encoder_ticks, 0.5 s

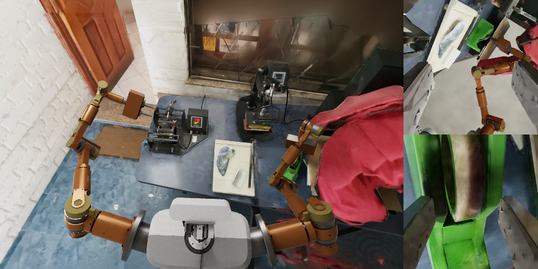R joints 140 -89 -44 -88 -45 125 -21, 491 -581 146, -11 -23 -97, -44 -86 25, 33. L joints 19 59 -49 -36 -128 89 -36, 662 317 303, -10 -91 -40, 45 -40 80, 42. Camera -140 -3 1265, 56 1 -83, 4 -100 1
3641,1032,1548,1047,1533,3469,1804,33,2266,2723,1493,1636,594,3062,1642,42

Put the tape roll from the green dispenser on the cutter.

3643,1039,1565,1059,1540,3473,1800,28,2266,2723,1493,1636,594,3062,1642,42
